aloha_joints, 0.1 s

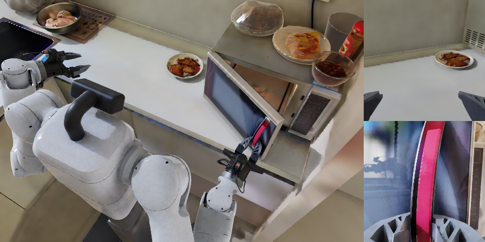R joints -147 -56 106 -128 31 -26 -18, 355 -352 141, 98 -10 14, -10 -100 0, 21. L joints 105 -69 -148 -118 -11 38 -73, 357 411 191, 89 -35 -28, -37 -93 -1, 79. Camera -205 -362 951, 52 28 -81, 47 -88 0
[1.841, -1.204, -2.584, -2.054, -0.193, 0.660, -1.274, 1.00, -2.559, -0.970, 1.854, -2.228, 0.542, -0.457, -0.320, 0.27]

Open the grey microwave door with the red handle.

[1.841, -1.204, -2.584, -2.054, -0.193, 0.660, -1.274, 1.00, -2.581, -1.009, 1.825, -2.259, 0.481, -0.459, -0.359, 0.00]
